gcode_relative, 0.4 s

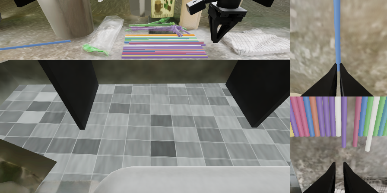R 516 -168 28, -1 0 -100, 100 1 -1, 11. L 465 550 16, 23 6 -97, -93 -27 -24, 3. Base. Camera 63 59 225, 70 0 -72, 0 -100 0

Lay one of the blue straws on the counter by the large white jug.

T1 G91 G1 X2.8 Y3.9 Z-5.1 A-0.3 B-1.0 C0.7 S11.0
T2 G91 G1 X0.6 Y0.5 Z-0.1 A0.1 B-0.5 C0.0 S11.7
